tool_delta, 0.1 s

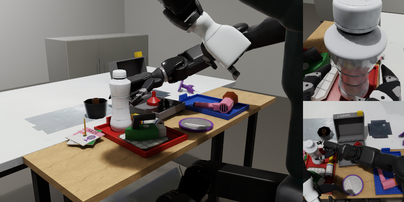R -90 253 830, -46 45 -77, -86 -2 50, 74, tips 22 51 204, 19 141 200, 3 69 135, -20 76 137, -43 84 138. L 198 151 766, 27 74 62, 67 32 -67, 58, tips 5 75 186, 9 154 181, 20 97 133, 42 104 129, 65 111 125. Camera 349, 0 29 96, 100 0 0

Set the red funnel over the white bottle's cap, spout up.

R500500490500500500507l500500500 L500500500500500500504t500500500i500499500l500500500
